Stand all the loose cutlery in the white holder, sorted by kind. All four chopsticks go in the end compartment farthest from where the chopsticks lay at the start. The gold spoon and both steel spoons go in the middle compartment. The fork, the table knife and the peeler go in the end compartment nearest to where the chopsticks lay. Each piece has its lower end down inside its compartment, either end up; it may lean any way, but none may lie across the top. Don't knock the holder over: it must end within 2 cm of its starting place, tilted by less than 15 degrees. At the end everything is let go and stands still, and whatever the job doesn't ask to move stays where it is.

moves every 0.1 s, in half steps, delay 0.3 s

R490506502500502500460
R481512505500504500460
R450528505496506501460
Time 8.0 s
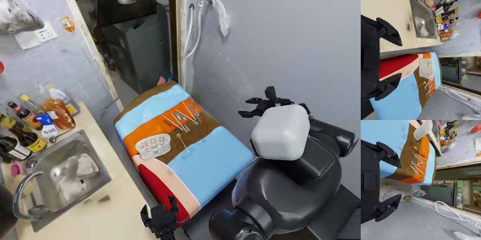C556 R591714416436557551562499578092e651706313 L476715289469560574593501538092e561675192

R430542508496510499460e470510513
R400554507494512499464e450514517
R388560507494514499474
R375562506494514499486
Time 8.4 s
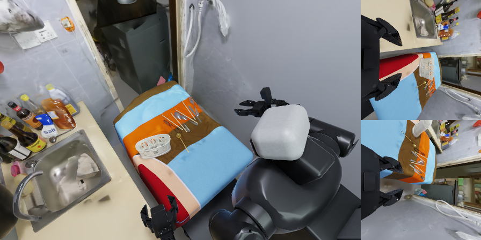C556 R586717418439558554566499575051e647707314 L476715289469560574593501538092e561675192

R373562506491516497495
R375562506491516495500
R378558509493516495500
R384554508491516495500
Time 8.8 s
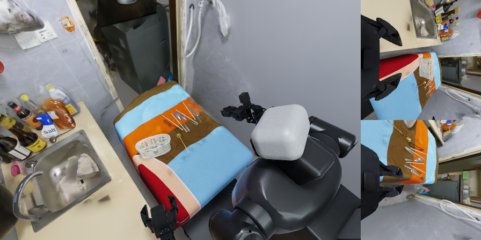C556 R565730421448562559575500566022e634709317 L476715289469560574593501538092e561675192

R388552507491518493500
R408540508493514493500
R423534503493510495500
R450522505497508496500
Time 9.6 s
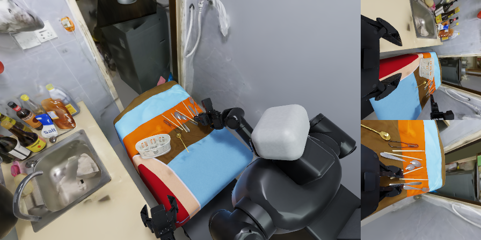C556 R529748423465571562587500549021e616707336 L476715289469560574593501538092e561675192

hold
R490514512
R480528524
R480534526
R486528523e510490545
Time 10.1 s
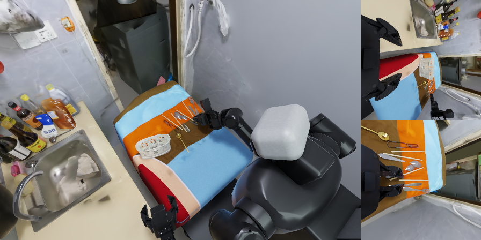C556 R528749424466571562588501548021e615707337 L476715289469560574593501538092e561675192

R491524518e518490546
R499522516
R497516507
R497514505
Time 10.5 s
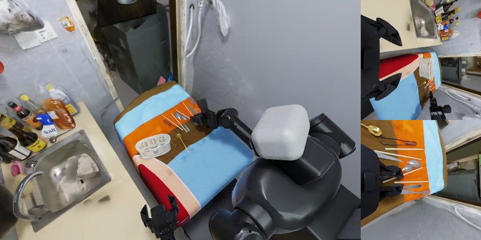C556 R524755428465571561588502548021e614705342 L476715289469560574593501538092e561675192

R500514502e519492529
R504514497e524492534
R508514497499496494500
R508514497
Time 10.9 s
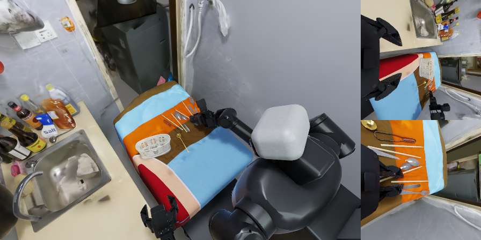C556 R523757430465570562588502548021e615704346 L476715289469560574593501538092e561675192

R508514497
R508514497
R508514497
R507514495
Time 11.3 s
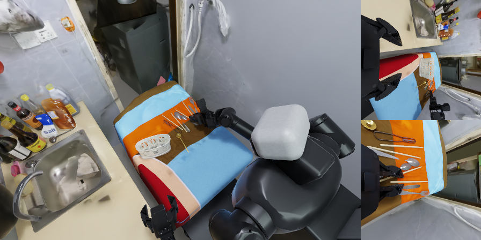C556 R522757431465570562587501549021e618703350 L476715289469560574593501538092e561675192

R507514495
R507514495
R507510495500500498479
R509506494500500498479
R507506493498500498486
R503506495e514492522
R504498497e517490527
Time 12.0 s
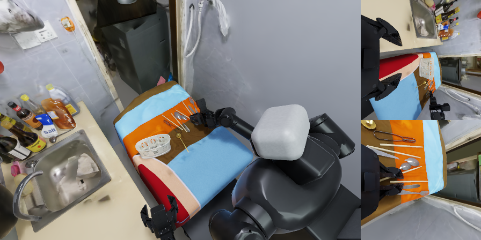C556 R523757431465570562588501548009e618703350 L476715289469560574593501538092e561675192

R506492499
R502470500
R500452502
R499438508e504488524
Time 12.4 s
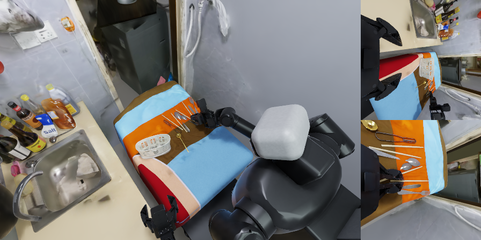C556 R523756430465571562588501548005e620702353 L476715289469560574593501538092e561675192

R499438506e507488527
R501464506
R498486502
hold
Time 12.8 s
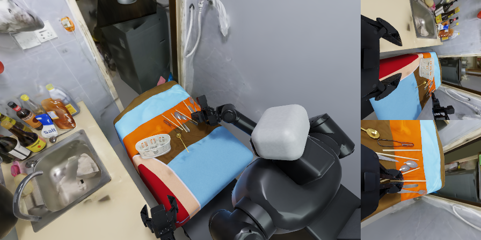C556 R524748429466571561588501548005e621701355 L476715289469560574593501538092e561675192

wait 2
R493496493496502503496
R483488487491504506496
R460470470478510514496
R444456459467514522496e451492498
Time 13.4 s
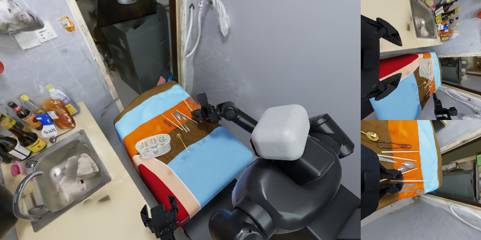C556 R523744430465571561588501548005e620700357 L476715289469560574593501538092e561675192

R424440448458518530496e438488497
R422434447455522530496
R414426438451524531496
R416426437449524531496
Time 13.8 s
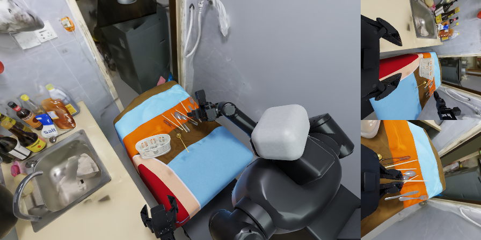C556 R515739422461577550590519540005e613700355 L476715289469560574593501538092e561675192

R418426437448522529496
R421428433450522525496e477472530
R422426426449520523496
R428426425451520521496
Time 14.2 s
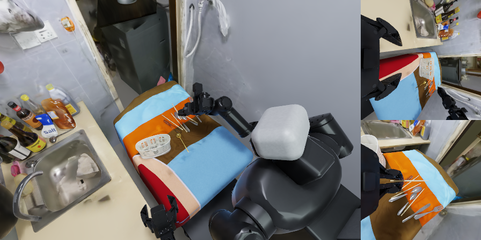C556 R499725409451582528587548512005e601697354 L476715289469560574593501538092e561675192

R429424421449522519496
R430422413450520517496e475466529
R433422408450518517496e475464529
R437424407450518515496
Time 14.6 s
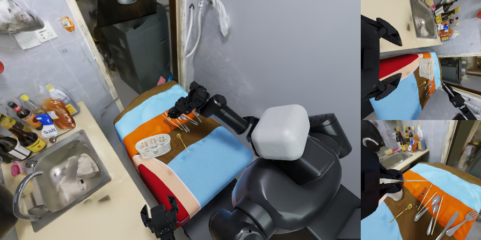C556 R484710395440580506576560476005e596692358 L476715289469560574593501538092e561675192

R447432408451518511496
R451434405453516510496
R462450421463512508496
R473462438471510507496
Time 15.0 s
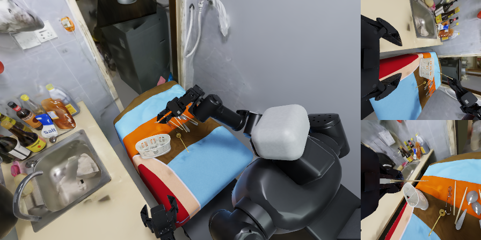C556 R471696377431571486564551442005e591686362 L476715289469560574593501538092e561675192

R481470449474508504496
R483472450478506502496e490480510
R488478466484504501496
R492484475490502502496
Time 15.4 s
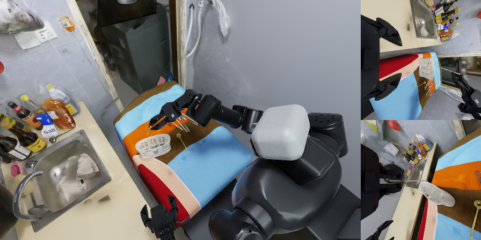C556 R465687361426562474555535425005e587680365 L476715289469560574593501538092e561675192

R496492489494502501496
R499496496
hold
hold
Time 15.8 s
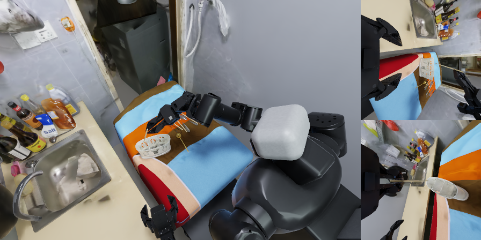C556 R463684355425558469553527420005e585678366 L476715289469560574593501538092e561675192

hold
R498506502
R500514502500502498496
R500536502499504496496
R498556502
R494578501499502496496
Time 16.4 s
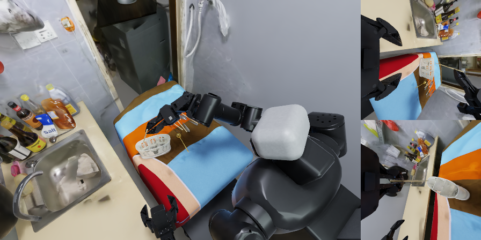C556 R462684354424558469553527420005e585678366 L476715289469560574593501538092e561675192

R492588503
R493590505
R493588505
R495574505
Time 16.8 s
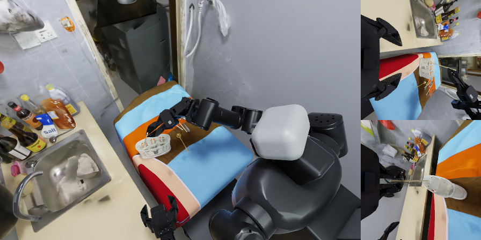C556 R461694355425559471552526419005e587681364 L476715289469560574593501538092e561675192

R496562503
R496540501
R498528498
R497512496
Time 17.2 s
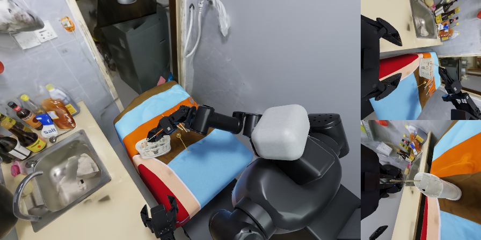C556 R459709356425559471552526418005e589686361 L476715289469560574593501538092e561675192

R499504496
hold
hold
hold
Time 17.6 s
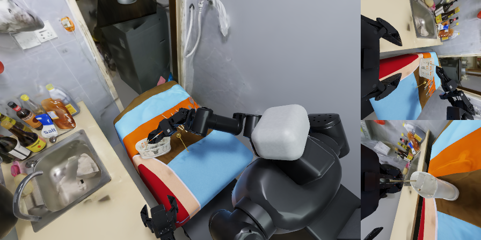C556 R459714357425560471552525418005e589686360 L476715289469560574593501538092e561675192

R500500498500500498514
R500500498500500498513
R504486501500500500510
R511476504
R534456518512492500500
R553444533522486500500
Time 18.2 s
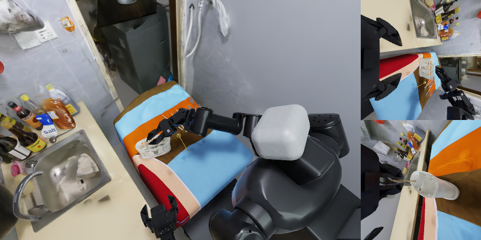C556 R459713356426560471552525418013e590686361 L476715289469560574593501538092e561675192

R566468555541478501500e549490550
R571502561553470499500e564490552
R576534564556468494500
R574544564558468494500
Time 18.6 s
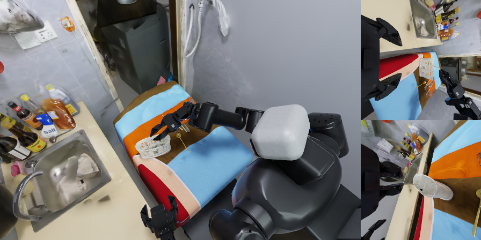C556 R467705360427563472558534426015e595684367 L476715289469560574593501538092e561675192

R572548567560468494508
R572556565559470492508
R571558567557470492506
R570560565557468492500
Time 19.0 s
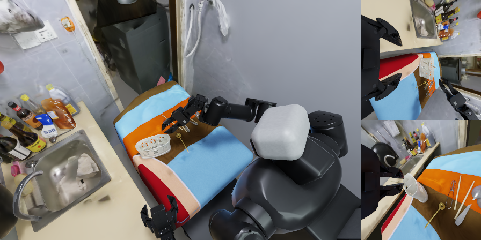C556 R481710372434573484572556460016e608681377 L476715289469560574593501538092e561675192

R573562569557468490493e562486518
R572564567557468488493e557490510
R572566567555470488494
R575568568554468486500
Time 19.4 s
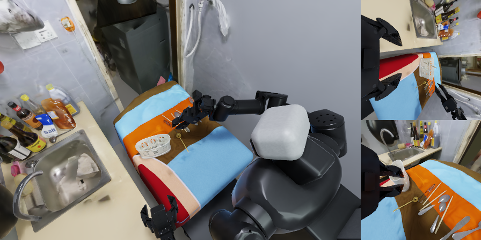C556 R495721385439579502580561503022e621675384 L476715289469560574593501538092e561675192

R576566566554466486500
R575562568554466486500
R577564568554468484500
R572564567552470483500e542498495
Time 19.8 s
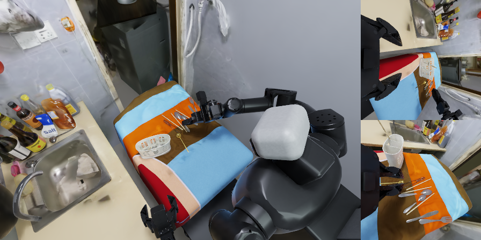C556 R509734399443579521578545544016e632672387 L476715289469560574593501538092e561675192

R563554556542474485500e535502492
R555546545532480488500
R538528530523486492500
R527522516513492494500
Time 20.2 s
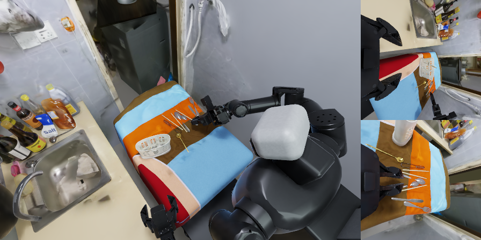C556 R522746412443574537567515573016e640669387 L476715289469560574593501538092e561675192

R511510506506496497500
R507506503
R502502502
R502502502
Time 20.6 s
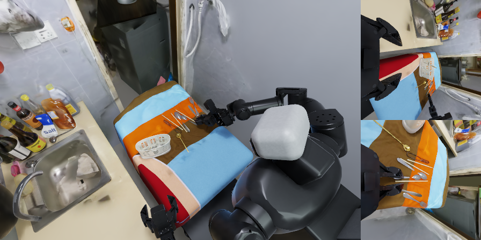C556 R528750417443571542560501580016e644669386 L476715289469560574593501538092e561675192

R502502502
R502502502
R503502504
hold
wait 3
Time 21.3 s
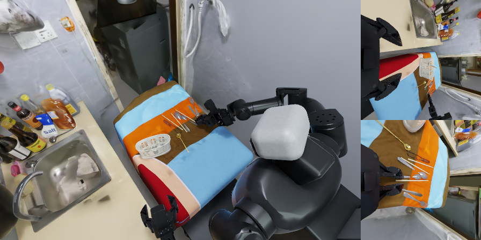C556 R529751418443571542560500580016e644669386 L476715289469560574593501538092e561675192

R491508506
R482518513
R480522512
R482520511
R487518508
R489514506
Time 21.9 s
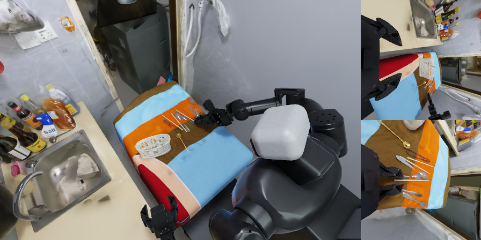C556 R527753419444571542560500580016e642670386 L476715289469560574593501538092e561675192

R492510503
R494508501
R500506498500500500484
R504506497500500500484
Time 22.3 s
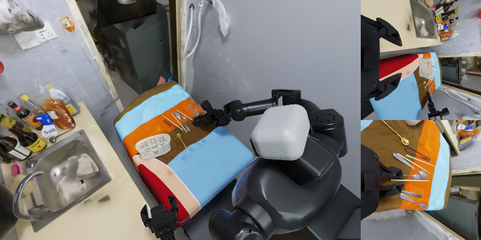C556 R525757421444571543560500580016e639672386 L476715289469560574593501538092e561675192

R504506497498500500490
R502506498
R504498497
R504490497
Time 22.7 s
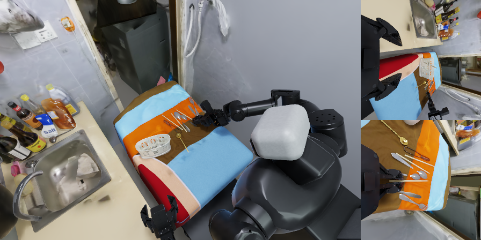C556 R524757422443570543560500580005e638672386 L476715289469560574593501538092e561675192

R502468500
R500450502
R497436507
R497436505
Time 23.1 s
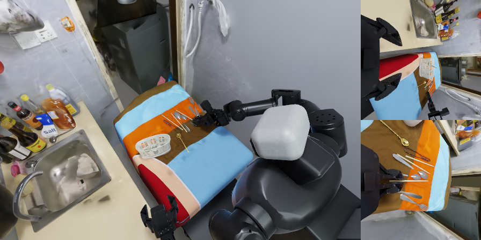C556 R524756420443571542560501580005e639672386 L476715289469560574593501538092e561675192

R497460505e506496501
R495480505e502506498
hold
hold
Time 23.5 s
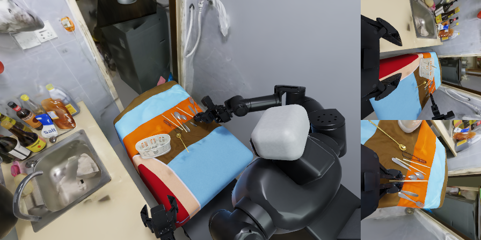C556 R524746421443571542560501580005e641668388 L476715289469560574593501538092e561675192

hold
hold
hold
hold
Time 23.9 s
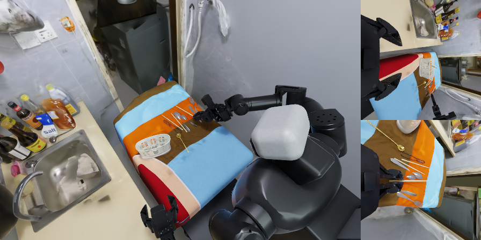C556 R524745421443571542560501580005e641668387 L476715289469560574593501538092e561675192

hold
R495494493496504501496
R487486486490506502496
R469464463476512504496
R457448449467518506496
R436424434459522509496
R432416427453526510496
R428410427449528511496
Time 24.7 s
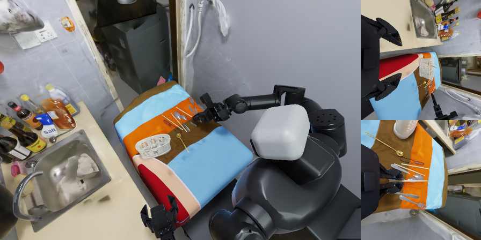C556 R521741416446576537566511574005e638669388 L476715289469560574593501538092e561675192

R431412431449528511496e443526486
R432414435451528511496e440532480
R433420430447528509496
R437422432446528507496
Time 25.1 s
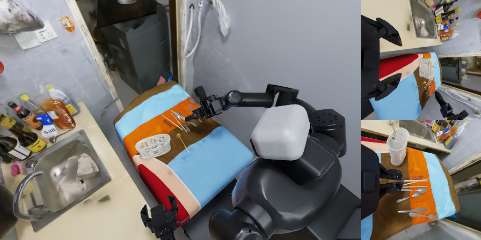C556 R509726400447583520577537552005e629671387 L476715289469560574593501538092e561675192

R438422438448528507496
R438424438449528509496
R441426439446528507496
R443430441446526505496
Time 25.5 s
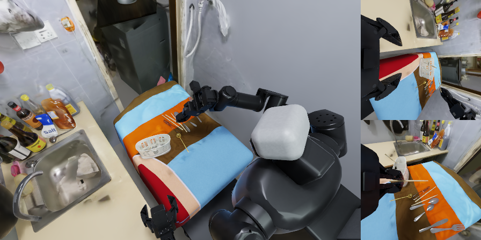C556 R496710387445583499582555518005e616675383 L476715289469560574593501538092e561675192

R442432445446526505496e449492485
R444438447448528505496e455488488
R445440453450528505496
R446448448448526505496
